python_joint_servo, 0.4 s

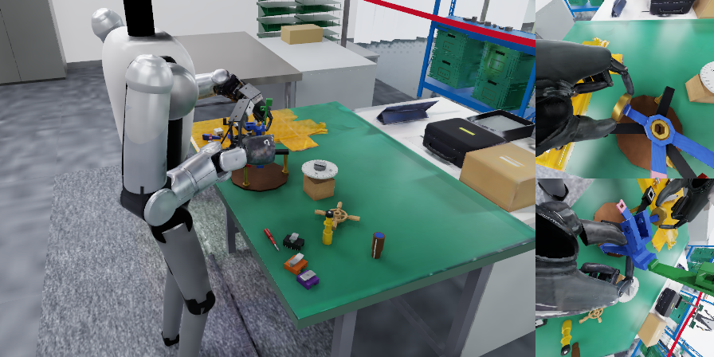R joints 8 -2 27 -106 21 -11 14, 344 -75 201, 40 85 -34, 91 -42 2, 16, tips 63 135 59, 40 128 141, 26 99 68, 2 107 71, -20 113 68. L joints -31 12 -29 -82 -18 -42 21, 421 98 150, -21 -52 -83, -91 41 -2, 47, tips 55 -120 98, 4 -143 152, -8 -97 68, -29 -99 69, -49 -97 67. Camera -161 -1176 768, 38 77 -51, 90 -44 0
right.servo_j([0.147, -0.039, 0.479, -1.856, 0.373, -0.192, 0.238])
right.gripper.move(0.016)
right.move_thumb(0.063, 0.135, 0.059)
right.move_index(0.040, 0.128, 0.141)
right.move_middle(0.026, 0.099, 0.068)
right.move_ring(0.002, 0.107, 0.071)
right.move_little(-0.020, 0.113, 0.068)
left.servo_j([-0.539, 0.208, -0.503, -1.427, -0.323, -0.728, 0.370])
left.gripper.move(0.047)
left.move_thumb(0.055, -0.120, 0.098)
left.move_index(0.004, -0.143, 0.152)
left.move_middle(-0.008, -0.097, 0.068)
left.move_ring(-0.029, -0.099, 0.069)
left.move_little(-0.049, -0.097, 0.067)

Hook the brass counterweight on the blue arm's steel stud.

right.gripper.move(0.000)
right.move_thumb(0.064, 0.135, 0.060)
left.servo_j([-0.538, 0.206, -0.513, -1.403, -0.339, -0.715, 0.350])
left.gripper.move(0.000)
left.move_index(0.004, -0.142, 0.151)
